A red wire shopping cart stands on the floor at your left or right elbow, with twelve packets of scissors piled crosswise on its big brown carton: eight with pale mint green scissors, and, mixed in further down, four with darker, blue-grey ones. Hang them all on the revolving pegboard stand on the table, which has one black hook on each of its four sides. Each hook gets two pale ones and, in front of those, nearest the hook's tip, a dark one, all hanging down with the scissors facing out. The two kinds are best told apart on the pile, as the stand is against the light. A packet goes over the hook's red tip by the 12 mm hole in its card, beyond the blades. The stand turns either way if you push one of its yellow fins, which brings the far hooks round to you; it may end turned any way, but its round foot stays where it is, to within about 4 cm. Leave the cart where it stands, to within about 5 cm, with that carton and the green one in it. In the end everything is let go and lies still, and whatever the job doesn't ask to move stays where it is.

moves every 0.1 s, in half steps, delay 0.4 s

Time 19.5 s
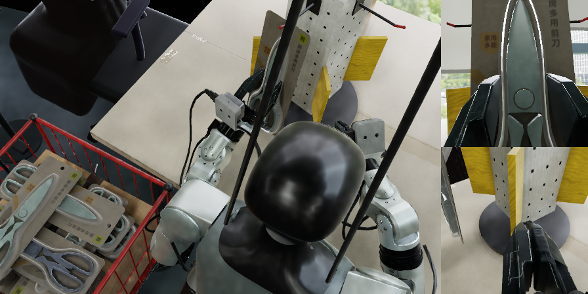C559 R554675369478518596597500523000e575689293 L524659384559447561572499430038e475699318

L498518501492500502490
L498518501492500502490
L498520504493500504490
L498520504493500504490
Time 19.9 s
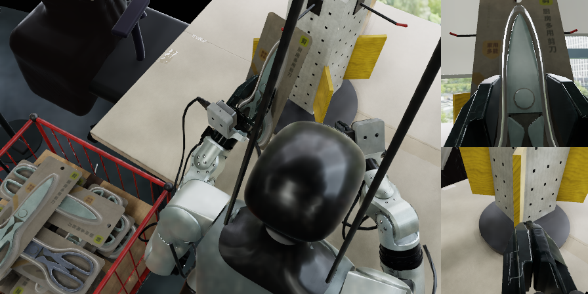C559 R554675369478518596597500523000e575689293 L521657381558445560571500430038e473698314

L498520504493500504490
L498520504493500504490
L489518490504498495490
L479516478515496486490
L491516485524494478490
